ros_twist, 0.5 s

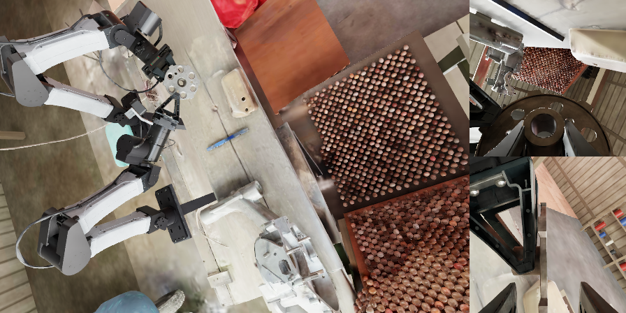R 279 105 142, 72 67 -18, 56 -41 72, 44. L 301 153 121, 33 -88 -34, 81 45 -38, 26. Camera 620 -201 704, -39 12 -91, 83 -38 -40

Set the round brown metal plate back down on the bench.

right_twist: {linear: {x: -0.002, y: 0.003, z: 0.000}, angular: {x: 0.00, y: 0.01, z: 0.01}}
right_gripper: {position: 0.000}
left_twist: {linear: {x: 0.001, y: 0.000, z: 0.002}, angular: {x: -0.01, y: 0.00, z: 0.00}}
left_gripper: {position: 0.042}
